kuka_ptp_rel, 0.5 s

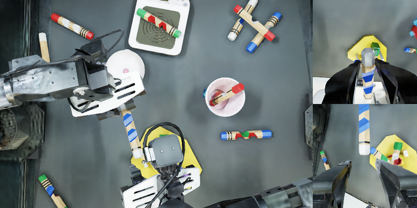R joints 19 18 -18 -31 71 107, -80 59 230, 36 46 -81, 22 -89 -40, 38. L joints 14 -3 13 -11 73 -94, 41 106 195, -15 -15 -98, 34 -93 9, 21. Camera 7 -5 863, 7 6 -100, 0 -100 -6

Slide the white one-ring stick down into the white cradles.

R: PTP_REL {A1 -0.05, A2 -0.03, A3 0.09, A4 -0.03, A5 -0.09, A6 0.04}
R: GRIP(38.3)
L: PTP_REL {A1 0.20, A2 0.03, A3 0.00, A4 -0.02, A5 0.03, A6 -0.09}
L: GRIP(0.0)
